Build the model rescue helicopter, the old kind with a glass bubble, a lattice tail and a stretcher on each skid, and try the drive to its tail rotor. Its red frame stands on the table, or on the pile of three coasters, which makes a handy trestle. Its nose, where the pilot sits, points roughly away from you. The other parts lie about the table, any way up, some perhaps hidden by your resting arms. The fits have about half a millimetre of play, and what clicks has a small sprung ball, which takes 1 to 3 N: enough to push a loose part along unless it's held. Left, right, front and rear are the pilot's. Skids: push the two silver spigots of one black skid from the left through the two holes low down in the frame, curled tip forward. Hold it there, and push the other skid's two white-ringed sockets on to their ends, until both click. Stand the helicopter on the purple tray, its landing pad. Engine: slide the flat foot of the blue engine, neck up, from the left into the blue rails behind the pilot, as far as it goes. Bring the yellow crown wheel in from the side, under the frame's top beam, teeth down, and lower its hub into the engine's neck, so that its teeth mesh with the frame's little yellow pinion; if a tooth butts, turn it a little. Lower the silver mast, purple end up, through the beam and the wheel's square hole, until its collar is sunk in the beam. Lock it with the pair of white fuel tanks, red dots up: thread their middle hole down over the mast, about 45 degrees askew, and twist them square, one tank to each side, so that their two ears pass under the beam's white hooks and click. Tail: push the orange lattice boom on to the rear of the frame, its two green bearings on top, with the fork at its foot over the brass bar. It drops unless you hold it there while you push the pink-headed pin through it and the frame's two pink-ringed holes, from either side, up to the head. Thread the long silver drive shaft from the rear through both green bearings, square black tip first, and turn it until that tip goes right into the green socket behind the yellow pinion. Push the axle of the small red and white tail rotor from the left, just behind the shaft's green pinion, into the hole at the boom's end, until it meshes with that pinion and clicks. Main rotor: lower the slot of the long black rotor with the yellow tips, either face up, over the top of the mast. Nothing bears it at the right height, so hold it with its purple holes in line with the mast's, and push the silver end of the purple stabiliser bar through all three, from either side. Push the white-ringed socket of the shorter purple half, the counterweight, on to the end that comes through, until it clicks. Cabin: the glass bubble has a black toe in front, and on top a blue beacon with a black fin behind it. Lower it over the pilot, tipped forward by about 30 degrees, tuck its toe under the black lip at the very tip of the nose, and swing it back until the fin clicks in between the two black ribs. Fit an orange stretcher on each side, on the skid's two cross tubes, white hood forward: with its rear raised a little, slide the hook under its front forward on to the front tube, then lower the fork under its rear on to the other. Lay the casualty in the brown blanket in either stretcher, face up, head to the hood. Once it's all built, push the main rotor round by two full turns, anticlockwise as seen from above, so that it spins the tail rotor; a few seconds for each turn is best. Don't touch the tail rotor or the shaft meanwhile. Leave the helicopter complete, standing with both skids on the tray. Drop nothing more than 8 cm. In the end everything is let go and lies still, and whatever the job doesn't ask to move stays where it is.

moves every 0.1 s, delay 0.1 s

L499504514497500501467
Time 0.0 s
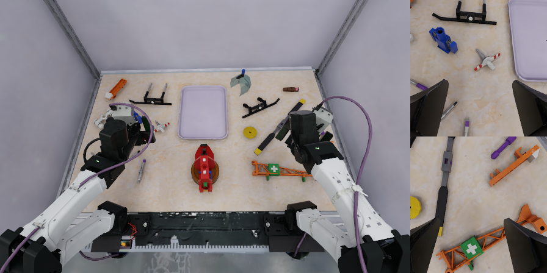C560 R575677348539564566582508444087 L432673361504537593600493498087

L498509529494499503467
L497510542493499504476
L499501537497500503500
L500493538500502501500
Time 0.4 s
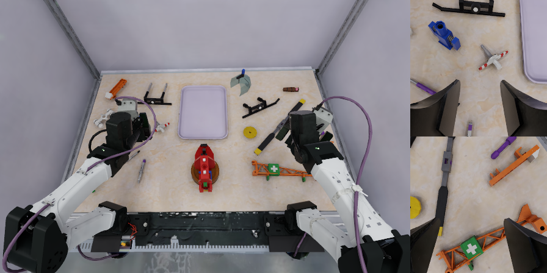C560 R575678348539564566582508444087 L431681367500549587600497502055

L501484542502502501500
L500487553500502501500
L501492541
L500496538499503502500
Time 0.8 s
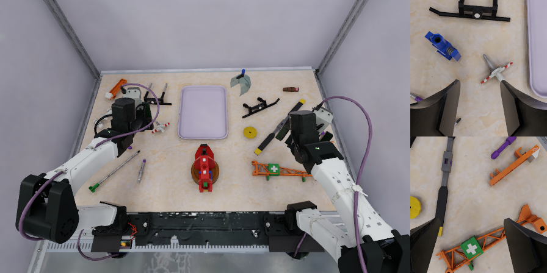C560 R575678348539564566582508444087 L431682378499554584600498502055

L499495539499504502500
L499496548497504502500
L497503549494504502500
L498507546492505502500
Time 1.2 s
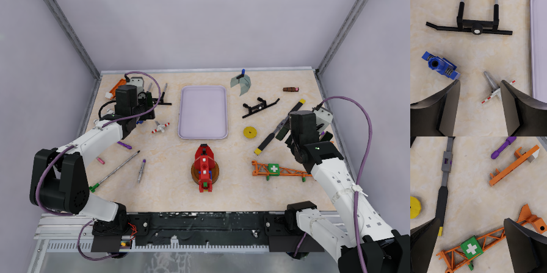C560 R575678348539564566582508444087 L430684392500558581600500500055

L498505537493505502500
L498506537493505501500
L498506536493505501500
L498506537493505501500
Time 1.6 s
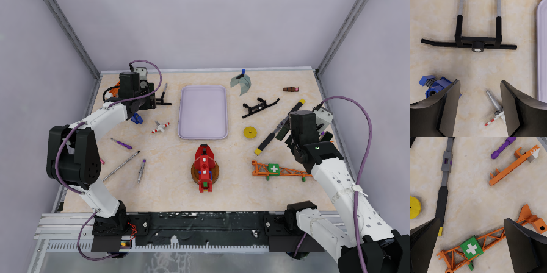C560 R575678348539564566582508444087 L430688403502564577600500498055

L498507533494504501500
L498506525496503501500
L498504520497503501500
L498501517
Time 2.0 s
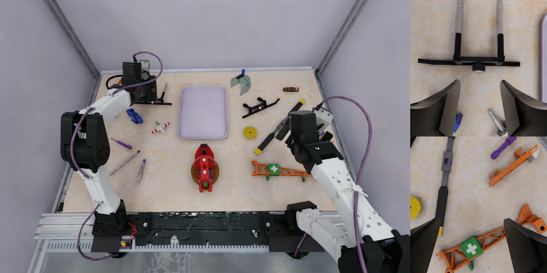C560 R575678348539564566582508444087 L429691413503568573600500496055

L498501513
L498502509
L498504506
L498505506
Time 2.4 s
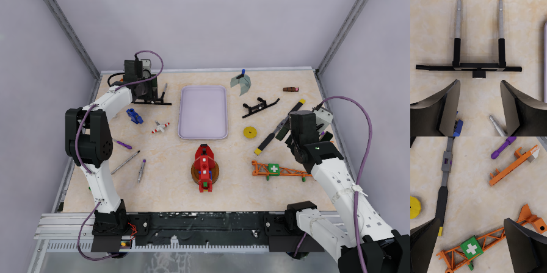C560 R575678348539564566582508444087 L429693416503570572600500495055

L498505507
L497506507
L497504508
L497502507
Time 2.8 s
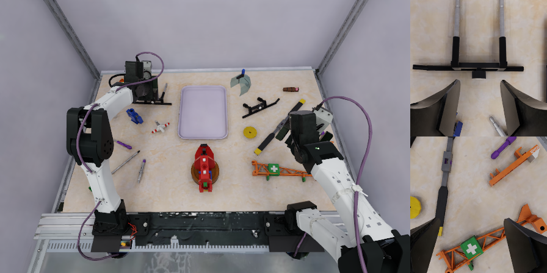C560 R575678348539564566582508444087 L429695416504571571600500495055

L498501506
L498500505
L498500505
L498500505
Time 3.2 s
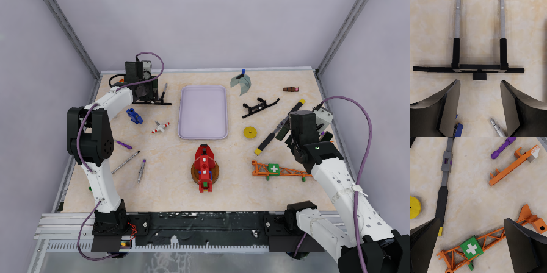C560 R575678348539564566582508444087 L429695417504570571600500495055

L498501504
L499501503
hold
hold
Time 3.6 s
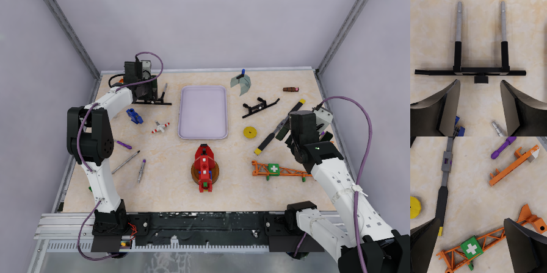C560 R575678348539564566582508444087 L429696418504569572600501494055

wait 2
L501506499
L501512500
L502515500
L502515500
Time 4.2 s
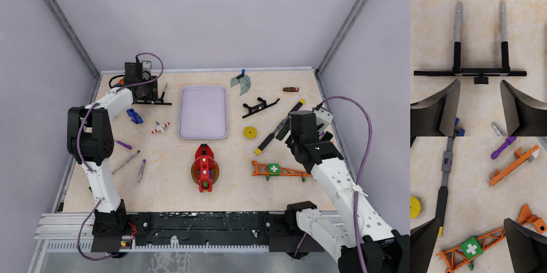C560 R575678348539564566582508444087 L429698418504569572600501493055

L501511501
L501508501
L501508502
L501509501
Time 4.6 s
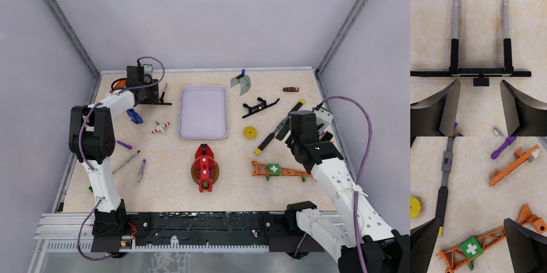C560 R575678348539564566582508444087 L429701418504569572600501493055

L501510501
L501509501
L501509501
L501508501
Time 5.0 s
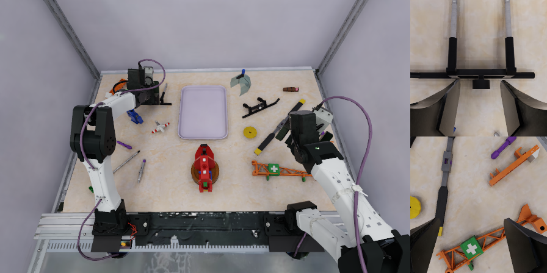C560 R575678348539564566582508444087 L429704418504569572600501493055

L501507501
L501504501
hold
hold
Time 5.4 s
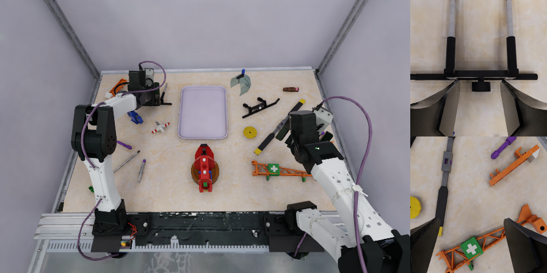C560 R575678348539564566582508444087 L429706418504569572600501493055

hold
hold
hold
L500500499500500500460
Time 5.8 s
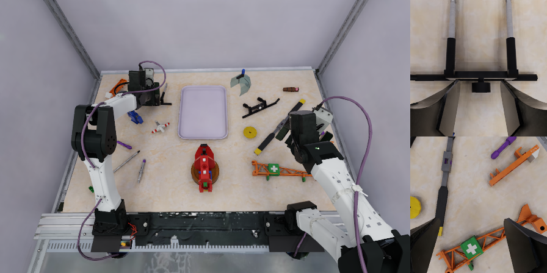C560 R575678348539564566582508444087 L429706418504569572600501493055

L500500499500500500460
L500500499500500500460
L500499500500499500477
L500499499500499500477
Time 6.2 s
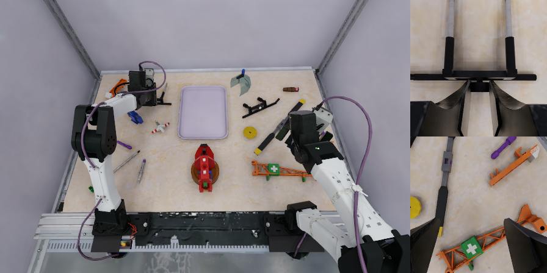C560 R575678348539564566582508444087 L429707418504569572600501493024

L500499499500499500477
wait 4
R491501498497492500460 L500492499
R482501496495484500460 L500484499
R475502495493477500461 L500472499
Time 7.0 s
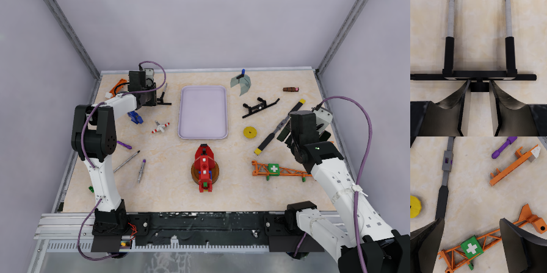C560 R575678348537564567583508445062 L429707418504569573600501493024

R471501493492473500487 L500460499
R469500493492471500492 L500460499
R468500493492469500500 L499463501
R467497493494468501500 L499466504504500500490
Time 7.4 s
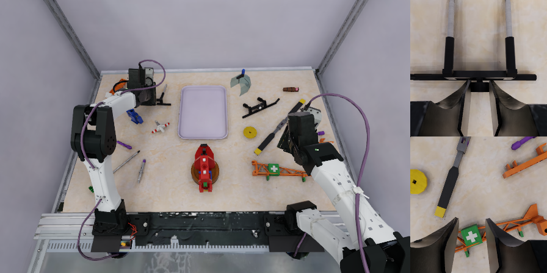C560 R568680346522570568594505465037 L429705417504572569600501493024

R467495494496468501500 L499467508506500500490
R466493495497468502500 L500467509506500499490
R465492495498468502500 L500467509506500499490
R465492496499467502500 L500469509507500499490
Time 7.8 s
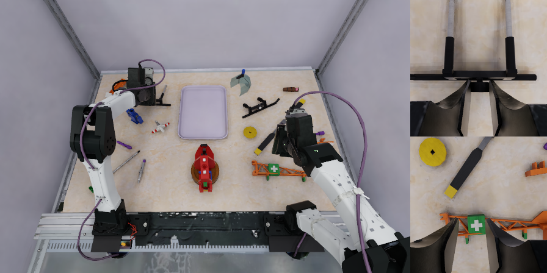C560 R558682343499576566600505495037 L429703416504573568600501493024

R465491496500467502500 L501474509507500499490
R465490497501467503500 L501485506505500500490
R465490497502467503500 L501496505
R464489497503467503500 L501504503
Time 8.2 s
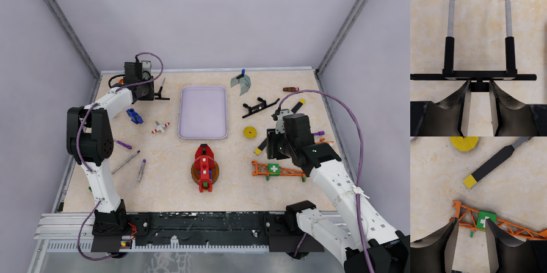C560 R551683341483577561598506520037 L429696418504569572600500494024

R464488497504467504500 L500505502
R464488497505467505500 L500505502
R464487498506467506500 L499505502
R463487498508467507500 L499505502
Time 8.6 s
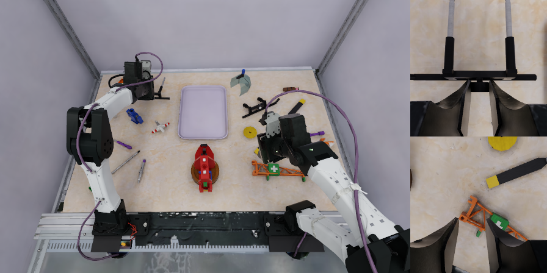C560 R543684338465577553588509546037 L429695418504569573600500494024

R461486499509467507500 L499506501
R461486499510467508500 L500506500
R461487499510467509500 L500507499
R462488498511468510500 L499507499
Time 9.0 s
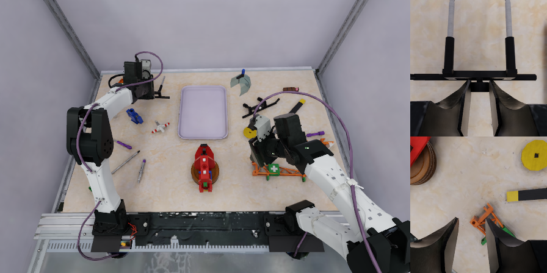C560 R535684336448574542571511569037 L429695419504568574600501494024

R462488498511468511500 L500507499
R461489496512468512500 L500507498
R462491495511468512500 L500506498
R462492493511468512500 L500503499
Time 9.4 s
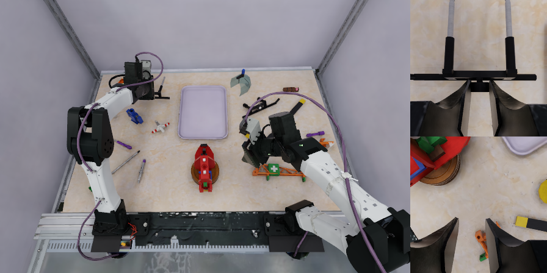C560 R525683335431566530547509588037 L429696419504568573600501494024

R463493491511468513500 L500502499
R463493490511468514500 L500502499
R464493490512469515500
R463493489509472513500
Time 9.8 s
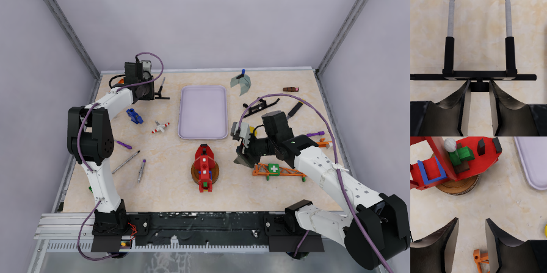C560 R518683334421559517525506597037 L429696418504568573600501494024

R464493489507476511500
R466492489505481508500
R472489493504485507500
R477489497504490507500
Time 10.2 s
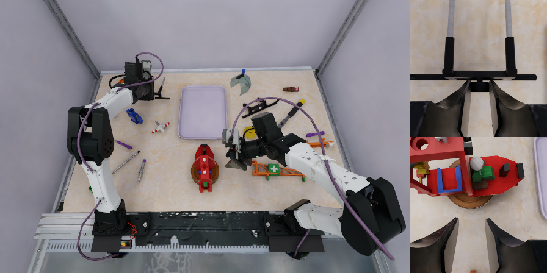C560 R510685330416555502505503600037 L429696418504568573600501494024

R481490501504493507500
R482490503504494507500
R483492502503495506500
R484495500501495505500
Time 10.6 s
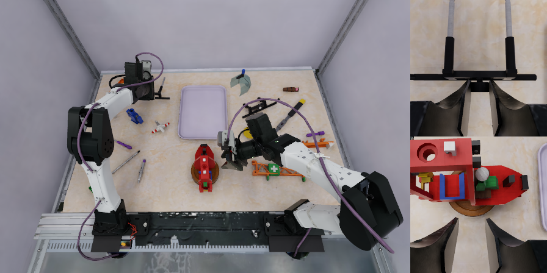C560 R506686330415553499500501600037 L429696418504568573600501494024

R484496499501496505500
R486496498500497504500
R489495498500497504500
R493496498499498503500
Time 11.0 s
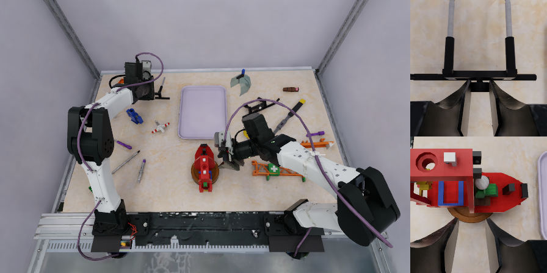C560 R503686330414552498497499600037 L429696418504568573600501494024

R495497498499498503500
R495497498499498503500
R495497498498498503500
R496497497498498502500
